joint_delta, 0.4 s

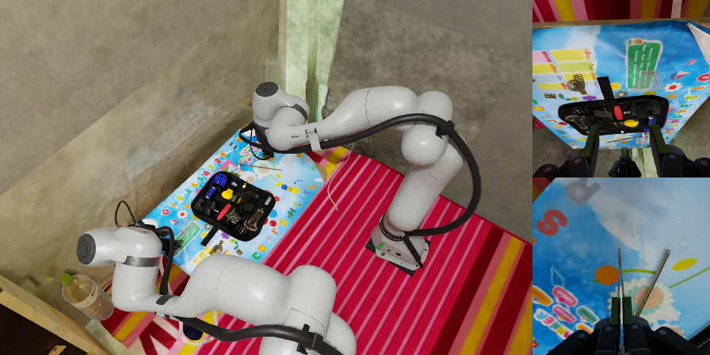R joints 5 -4 9 -122 0 120 146, 517 -186 41, 2 0 -100, -76 65 -1, 7. L joints 22 -5 -10 -113 -34 98 -67, 519 281 134, 0 -56 -83, 100 -1 0, 53. Camera -11 515 1231, 33 -44 -84, -80 -60 0

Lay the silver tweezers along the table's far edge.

R525700526795466390284493 L500500500500500500500499
